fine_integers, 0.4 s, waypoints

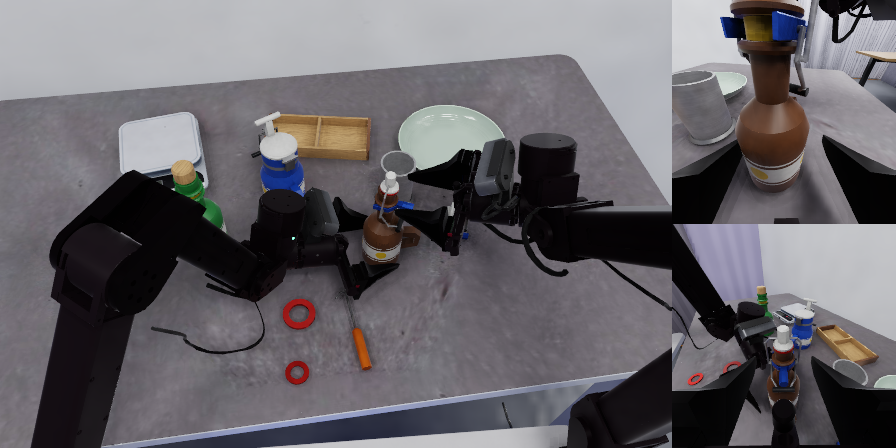R 342 -134 161, 41 88 -24, 90 -43 0, 68. L 344 -102 43, 16 -95 -26, -99 -17 2, 87. Camera -117 14 717, 60 -6 -80, -10 -100 0
34192,-13384,16137,-17418,-11021,-13608,6754,34430,-10235,4253,15484,-12817,11599,8669

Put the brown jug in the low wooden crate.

34192,-13384,16137,-17418,-11021,-13608,6876,35271,-10067,5127,15358,-12734,12099,8778
